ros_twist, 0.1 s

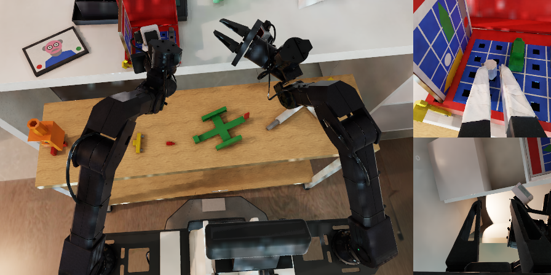R 515 -14 159, 52 82 25, -21 40 -89, 31. L 564 187 51, 91 30 -27, 29 -95 -9, 12. Camera 6 55 705, 38 -3 -93, -6 -100 0

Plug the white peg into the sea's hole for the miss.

right_twist: {linear: {x: 0.000, y: 0.000, z: 0.000}, angular: {x: 0.00, y: 0.00, z: 0.00}}
right_gripper: {position: 0.032}
left_twist: {linear: {x: 0.000, y: 0.001, z: 0.006}, angular: {x: 0.00, y: 0.00, z: 0.00}}
left_gripper: {position: 0.000}
